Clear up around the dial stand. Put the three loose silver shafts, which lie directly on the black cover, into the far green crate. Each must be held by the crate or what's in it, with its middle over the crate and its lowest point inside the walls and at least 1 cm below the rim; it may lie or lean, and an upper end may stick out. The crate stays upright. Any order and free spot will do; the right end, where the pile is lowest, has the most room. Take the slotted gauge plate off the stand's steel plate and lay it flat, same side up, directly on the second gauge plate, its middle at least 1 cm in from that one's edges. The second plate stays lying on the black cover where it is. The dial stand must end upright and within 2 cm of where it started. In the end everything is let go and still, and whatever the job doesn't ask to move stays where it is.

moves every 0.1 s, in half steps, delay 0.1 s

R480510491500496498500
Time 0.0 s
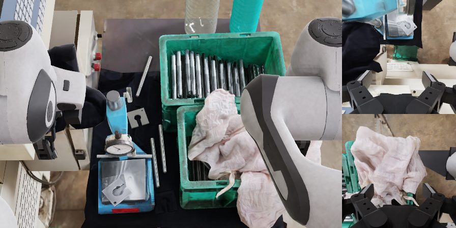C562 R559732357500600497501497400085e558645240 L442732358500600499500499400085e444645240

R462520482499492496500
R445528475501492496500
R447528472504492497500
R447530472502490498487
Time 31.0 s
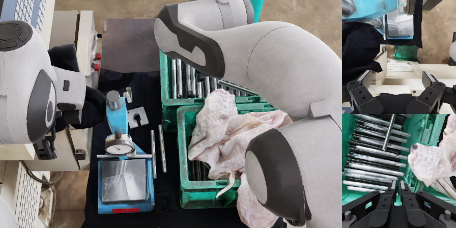C562 R515754406498599490525491404006e550645308 L442732358500600499500499400085e444645240

R456502455510496500495
R456508457510496500500
R454512455512496502500
R454516453512494502500
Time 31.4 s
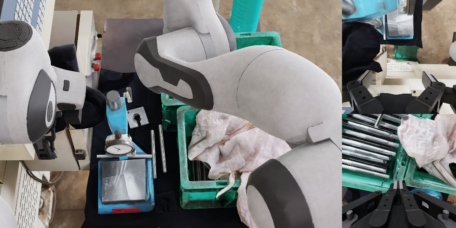C562 R505755396498600498528499404001e549641299 L442732358500600499500499400085e444645240

R460526456512494502499
R463534460512496502499
R470544465514496502499
R474550468514494500499
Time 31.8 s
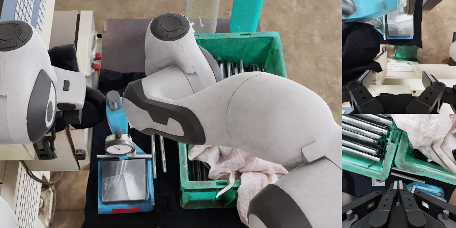C562 R496761387496600507533508406001e548640293 L442732358500600499500499400085e444645240

R482558477512494500499
R485564482510494500499
R491568493510494498499
R493568497509494494499
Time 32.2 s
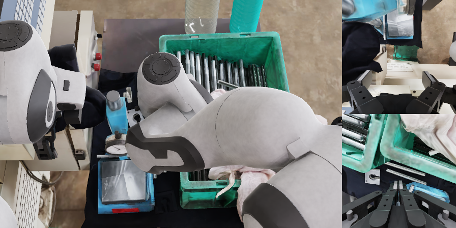C562 R492773381496599515538516409001e546641296 L442732358500600499500499400085e444645240

R501566506509496490499
R506562511507496491499
R504538513505496493499
R509528517503498491499
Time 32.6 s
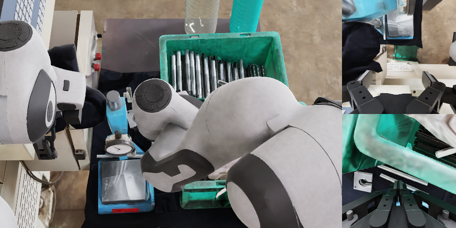C562 R493786381501598520542518411001e543645306 L442732358500600499500499400085e444645240

R515524516502498488499
R515532516502498488499
R511528514503498491499
R506514509
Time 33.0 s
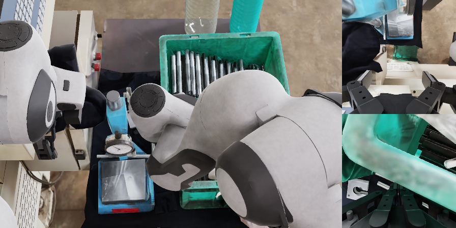C562 R495792384508597521545516412001e540648310 L442732358500600499500499400085e444645240

R508508509501500496499
R510508509501498494499
R510512511501498492499
R508512511501500494499
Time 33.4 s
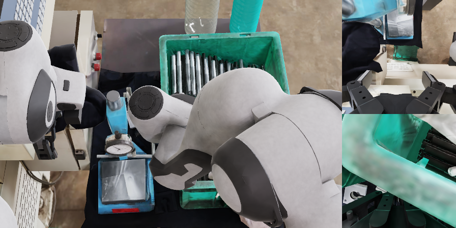C562 R497794385511597522547515413001e539649312 L442732358500600499500499400085e444645240

R508512511501500494499
R510510511501500494499
R505506507
R501502506
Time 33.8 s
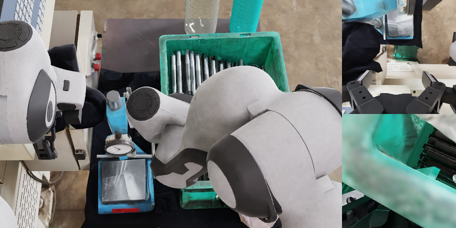C562 R499796386514596523548513413001e538650314 L442732358500600499500499400085e444645240

R501502504
R501502504
hold
hold
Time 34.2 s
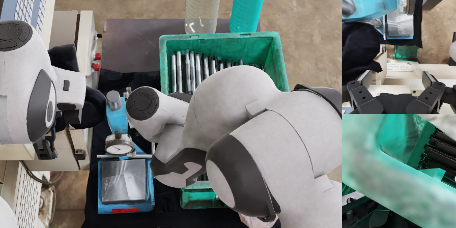C562 R499796386515596523548513413001e538650314 L442732358500600499500499400085e444645240

hold
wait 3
R500508500498506498499
R500516500496514499499
R498520500496510499499
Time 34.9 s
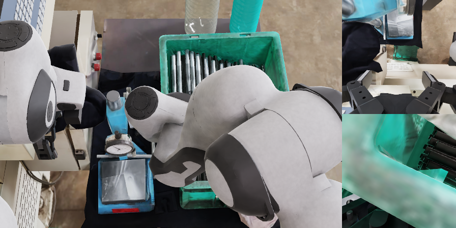C562 R499797386516596522545512412001e537651315 L442732358500600499500499400085e444645240

R496518501496502501499
R496510499496486501499
R492504501496472501499
R490500504498468500499
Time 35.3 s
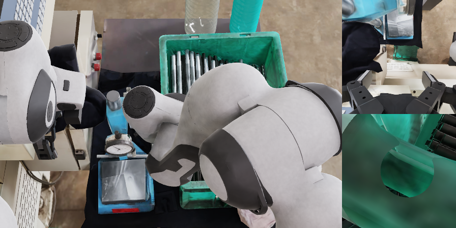C562 R498800387516597520549509414001e536653317 L442732358500600499500499400085e444645240

R490500502500470500499
R490500500500470500499
R490500500500470498499
R490500502500472500499
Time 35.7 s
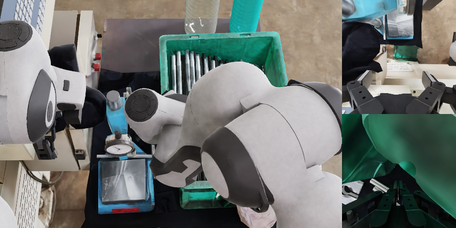C562 R496800387512597523568509428001e536653318 L442732358500600499500499400085e444645240

R488500502500474500499
R488500502500476500499
R488500502502476500499
R482500501502470502499
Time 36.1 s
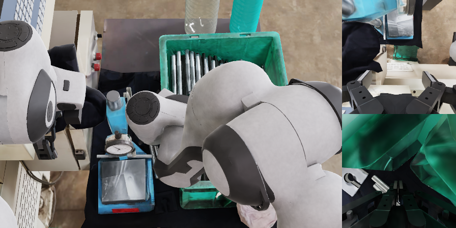C562 R494800388508596525581508442001e537654319 L442732358500600499500499400085e444645240

R480502501500466502499
R486502502498478502499
R492500501498490502499
R493488495497500509499
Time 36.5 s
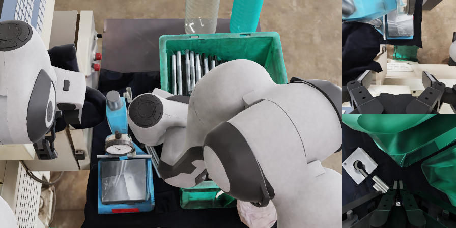C562 R490800388503596527590509458001e538654320 L442732358500600499500499400085e444645240

R494478489496506515499
R492466487493506521499
R486460488490508526499
R475450496486508527499
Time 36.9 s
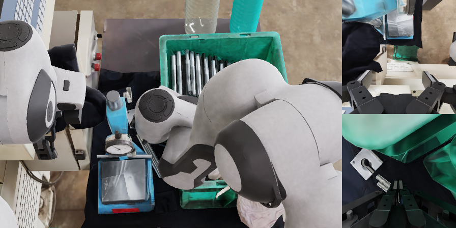C562 R488795387492597524587519454001e542652319 L442732358500600499500499400085e444645240

R472444503484504525499
R477430508481500519499
R488422510476496516499
R499416518471488511499
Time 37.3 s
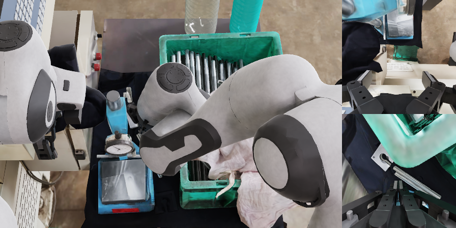C562 R483783388476596513581527448001e554649317 L442732358500600499500499400085e444645240

R505416519469482507499
R498438523468478503499
R488458522469476499499
R479484518473474496499
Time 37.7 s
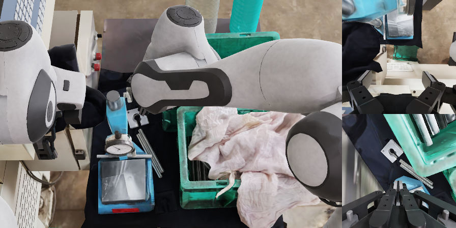C562 R483768393473596488587519454001e563650319 L442732358500600499500499400085e444645240

R477494518475472494499
R474508513477472494514
R472514513476472492500
R473524511476472492511
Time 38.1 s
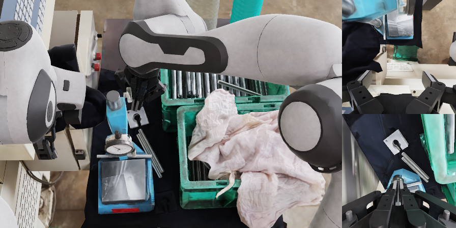C562 R478768395482592466595508471008e562662333 L442732358500600499500499400085e444645240

R475526510476470492500
R481534509479470493509
R487538508479470495510
R497540505479474497515
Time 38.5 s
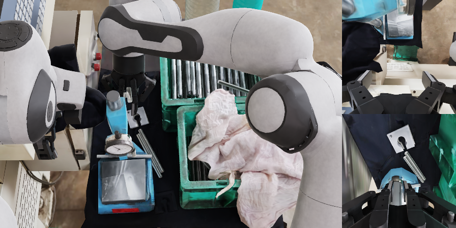C562 R474776395496585448600499492021e553679346 L442732358500600499500499400085e444645240

R503536506483478497508
R507530505488482498506
R503510504494490499500
R502506502494492501500
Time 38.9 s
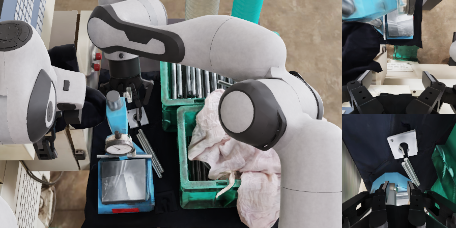C562 R474784396507579439600496506032e544693351 L442732358500600499500499400085e444645240

R506508499494490501500
R506516499494492501500
R502514500496492501500
R506506501496492501500
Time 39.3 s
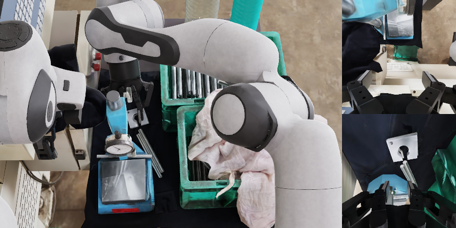C562 R476787395511577437599496512032e541697352 L442732358500600499500499400085e444645240

R504504501496494501500
R502510500496494503500
R504508499496494503500
hold
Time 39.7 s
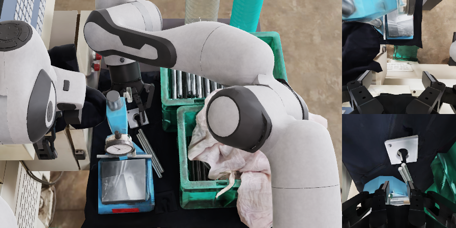C562 R477790395514575435599497517032e540700352 L442732358500600499500499400085e444645240

R498494502
R498494502
R498496500
hold
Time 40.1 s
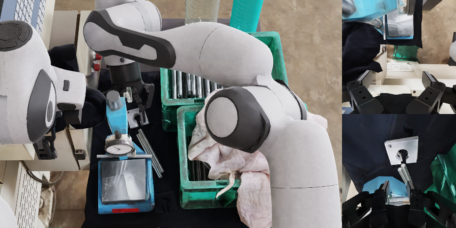C562 R477790395514575435598497517032e539701352 L442732358500600499500499400085e444645240

hold
hold
hold
R503506495500496500511
R507512493498490502511
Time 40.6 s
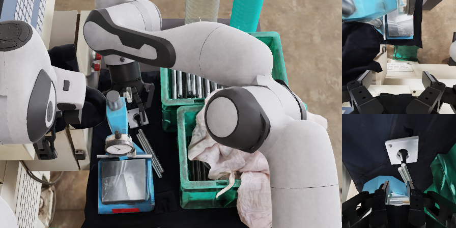C562 R477790395514575435598497518034e539701352 L442732358500600499500499400085e444645240

R512522490498486502508
R514526489500484502500
R512526490500484502500
R509522490500488502500
